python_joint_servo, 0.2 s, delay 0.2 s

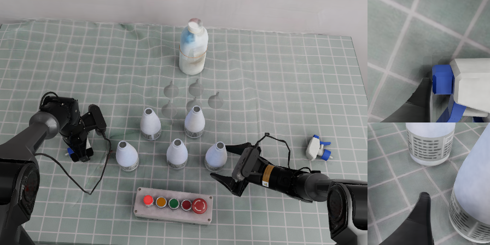R joints -2 102 -26 -74 -57 20, 286 -117 50, 40 81 -44, 89 -46 -3, 82. L joints -5 107 -64 2 50 61, 332 270 17, 0 3 -100, -90 -43 -1, 74. Camera -2 3 861, 44 -2 -90, 2 -100 3
right.servo_j([-0.038, 1.779, -0.461, -1.286, -1.003, 0.346])
right.gripper.move(0.082)
left.servo_j([-0.083, 1.860, -1.115, 0.028, 0.873, 1.059])
left.gripper.move(0.074)

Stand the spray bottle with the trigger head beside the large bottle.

right.servo_j([0.024, 1.820, -0.498, -1.198, -0.982, 0.297])
left.gripper.move(0.063)
